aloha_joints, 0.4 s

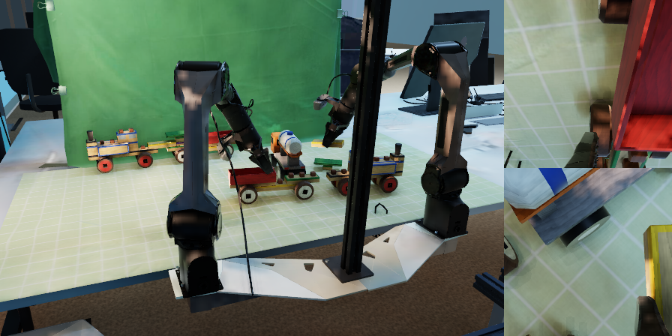R joints 7 94 -68 21 49 -51, 368 -193 125, 29 29 -91, 72 -69 1, 31. L joints -25 104 -76 -32 62 -92, 297 44 100, -9 -48 -87, 99 -16 -1, 72. Camera -689 424 499, 88 -31 -36, -33 -94 0
[-0.445, 1.821, -1.327, -0.561, 1.076, -1.603, 0.73, 0.128, 1.639, -1.181, 0.368, 0.856, -0.886, 0.31]

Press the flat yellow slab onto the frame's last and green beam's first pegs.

[-0.445, 1.821, -1.327, -0.561, 1.076, -1.603, 0.73, 0.188, 1.543, -1.042, 0.523, 0.936, -1.264, 0.19]
